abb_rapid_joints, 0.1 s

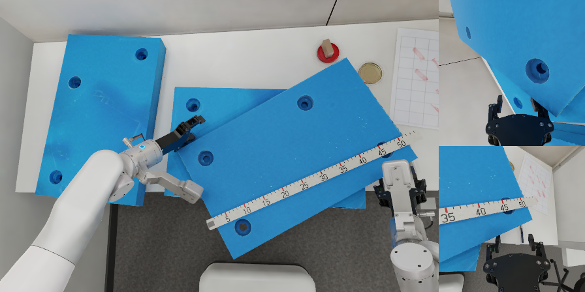R joints 51 60 -73 -104 88 41 -55, 516 -329 138, 65 -27 -72, 11 -89 43, 61. L joints -83 31 116 -51 0 -25 -11, 652 150 145, 53 -53 -67, -44 50 -75, 62. Camera 460 4 894, 19 11 -98, 0 -99 -11
T_ROB_R: MoveAbsJ [51.3,59.5,-72.9,-104.1,88.3,41.5,-55.4], vmax, fine, tool0;
T_ROB_R: g_MoveTo 61.1;
T_ROB_L: MoveAbsJ [-83.3,30.7,116.4,-51.1,0.0,-25.2,-11.1], vmax, fine, tool0;
T_ROB_L: g_MoveTo 61.9;

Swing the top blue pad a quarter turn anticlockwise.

T_ROB_R: MoveAbsJ [53.8,56.8,-73.5,-100.1,85.1,43.3,-50.8], vmax, fine, tool0;
T_ROB_R: g_MoveTo 62.1;
T_ROB_L: MoveAbsJ [-84.0,35.3,116.5,-59.3,-0.6,-19.7,-11.1], vmax, fine, tool0;
T_ROB_L: g_MoveTo 61.6;
